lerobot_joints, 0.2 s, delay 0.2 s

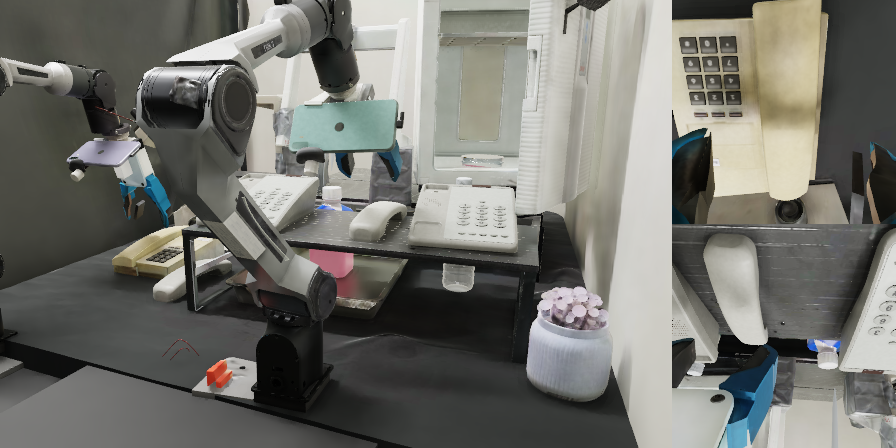R joints -9 49 -63 3 70 -52, 268 -313 259, 65 -6 -76, 6 100 -2, 66. L joints 0 93 -83 2 69 -43, 414 216 107, 25 -3 -97, 16 99 1, 77. Camera -609 -487 380, 94 25 -23, 26 -97 1
{"right_j1.pos": -9.0, "right_j2.pos": 48.5, "right_j3.pos": -62.9, "right_j4.pos": 3.3, "right_j5.pos": 69.9, "right_j6.pos": -51.5, "right_grip.pos": 57, "left_j1.pos": 0.4, "left_j2.pos": 92.9, "left_j3.pos": -83.0, "left_j4.pos": 2.5, "left_j5.pos": 69.5, "left_j6.pos": -43.2, "left_grip.pos": 66}

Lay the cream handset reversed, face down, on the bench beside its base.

{"right_j1.pos": -9.0, "right_j2.pos": 48.5, "right_j3.pos": -62.9, "right_j4.pos": 3.3, "right_j5.pos": 69.9, "right_j6.pos": -51.5, "right_grip.pos": 57, "left_j1.pos": 1.7, "left_j2.pos": 93.3, "left_j3.pos": -83.1, "left_j4.pos": 1.3, "left_j5.pos": 68.5, "left_j6.pos": -41.7, "left_grip.pos": 67}
